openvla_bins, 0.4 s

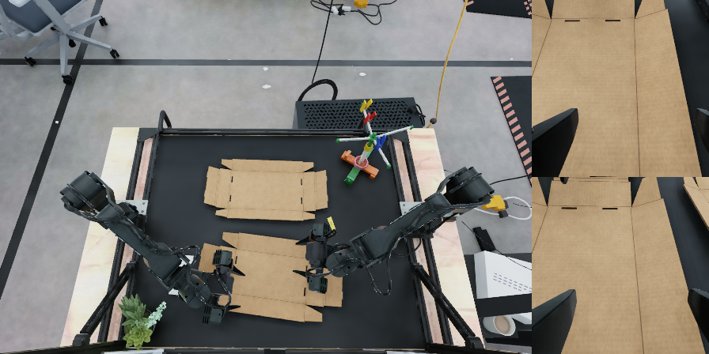R 96 238 935, -78 16 60, 13 -90 41, 76. L -78 321 900, 76 36 54, -13 90 -41, 80. Camera 1025, 0 -42 -91

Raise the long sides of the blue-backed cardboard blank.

112 120 135 127 131 127 240 142 141 127 130 125 130 255
